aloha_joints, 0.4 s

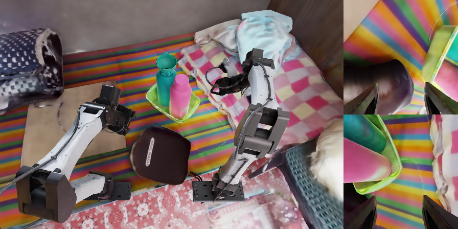R joints -14 103 93 -68 -33 -33, 388 -236 195, 31 48 -82, 43 -84 -33, 56. L joints -12 68 51 -49 13 -76, 254 137 140, 33 -31 -89, 80 -41 44, 56. Camera -118 -21 847, 50 -2 -86, 0 -100 2
[-0.203, 1.191, 0.884, -0.856, 0.235, -1.327, 0.57, -0.252, 1.795, 1.625, -1.183, -0.579, -0.569, 0.57]

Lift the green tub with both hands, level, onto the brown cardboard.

[-0.255, 1.295, 0.910, -0.686, 0.289, -1.280, 0.57, -0.237, 2.068, 1.817, -1.214, -0.766, -0.759, 0.57]
